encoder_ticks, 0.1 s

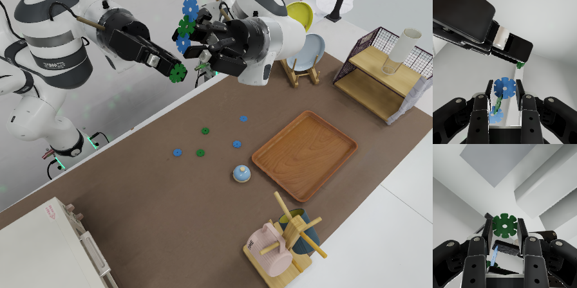R joints 37 -27 -12 -115 -104 155 -128, 561 -200 642, 100 6 6, 1 71 -71, 32. L joints -32 24 -16 -63 -113 129 -93, 564 -171 682, 3 -90 43, 95 -11 -30, 32. Camera 877 -376 957, -42 36 -83, 65 76 -1
2473,1746,1917,734,868,3817,594,32,1687,2321,1865,1331,762,3513,987,32

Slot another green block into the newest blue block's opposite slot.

2472,1737,1917,723,867,3819,595,0,1687,2321,1865,1331,762,3513,987,0
